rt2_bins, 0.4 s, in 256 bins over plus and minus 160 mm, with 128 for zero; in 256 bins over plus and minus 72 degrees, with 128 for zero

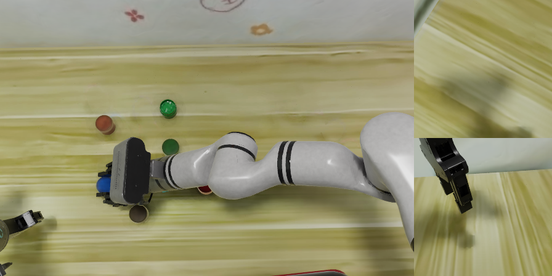R 282 214 47, 7 73 -68, 99 -13 -3, 34. L 217 357 88, 14 6 -99, 41 -91 0, 46. Camera 157 32 863, 23 -3 -97, -11 -99 0

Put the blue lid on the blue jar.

0 131 135 124 102 130 128 144 128 128 128 128 128 128 72
